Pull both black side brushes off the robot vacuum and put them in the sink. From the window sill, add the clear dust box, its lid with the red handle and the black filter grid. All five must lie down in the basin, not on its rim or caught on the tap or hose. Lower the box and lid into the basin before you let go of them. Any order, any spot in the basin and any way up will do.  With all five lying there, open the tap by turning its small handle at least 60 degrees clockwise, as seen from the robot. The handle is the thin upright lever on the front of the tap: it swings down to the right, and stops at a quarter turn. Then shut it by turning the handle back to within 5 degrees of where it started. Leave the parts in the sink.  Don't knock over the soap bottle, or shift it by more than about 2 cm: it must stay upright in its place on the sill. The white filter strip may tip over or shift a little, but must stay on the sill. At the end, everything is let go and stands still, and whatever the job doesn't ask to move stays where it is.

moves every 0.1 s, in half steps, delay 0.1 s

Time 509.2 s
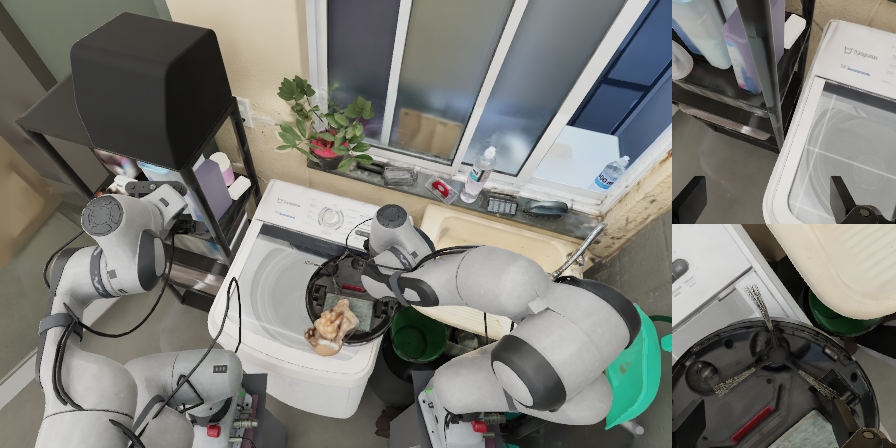C557 R533774382504599509558505419088e579641290 L401715382499588547600501501088e419669232

hold
hold
hold
hold
R510528506500502500481
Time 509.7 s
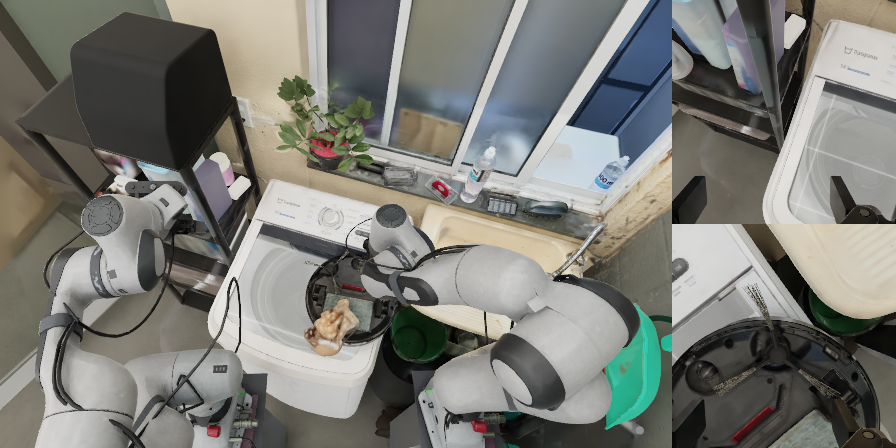C557 R533775382504599509558505419088e579641291 L401715382499588547600501501088e419669232

R519556512500506500481
R519554512500504500484
R530572516498506499475
R535580519500506500480
